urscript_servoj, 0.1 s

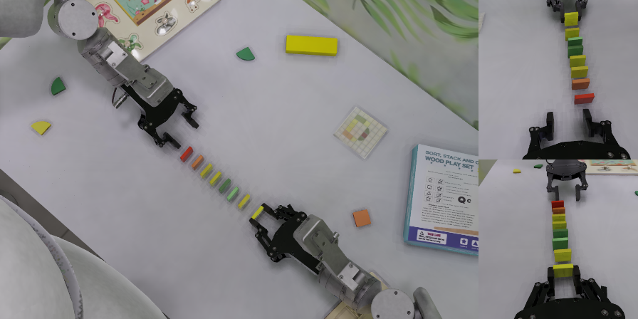R joints 44 51 -100 -83 43 -28 32, 287 -49 28, 1 93 -38, 100 -1 0, 24. L joints -56 60 105 -83 -40 -19 -40, 315 156 22, -1 -78 -63, -100 2 0, 40. Camera 166 -95 1004, 17 14 -98, 63 -77 0
servoj([0.7757, 0.8966, -1.7417, -1.4560, 0.7467, -0.4894, 0.5522]) # right
rq_move(169) # right
servoj([-0.9860, 1.0393, 1.8284, -1.4562, -0.6924, -0.3286, -0.6966]) # left
rq_move(112) # left

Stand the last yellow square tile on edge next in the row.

servoj([0.7732, 0.8807, -1.7408, -1.4479, 0.7445, -0.4856, 0.5464]) # right
rq_move(193) # right
